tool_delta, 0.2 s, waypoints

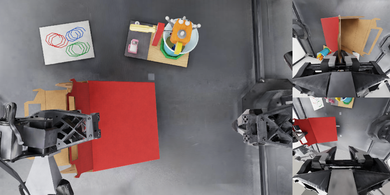R 229 530 -21, -38 93 -2, 92 38 4, 46. L -100 601 -21, 30 95 8, -95 30 -7, 2. Camera 867, 7 100 6, 100 -7 0

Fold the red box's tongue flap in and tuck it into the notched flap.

R500500500500500500501 L498485480491500501498
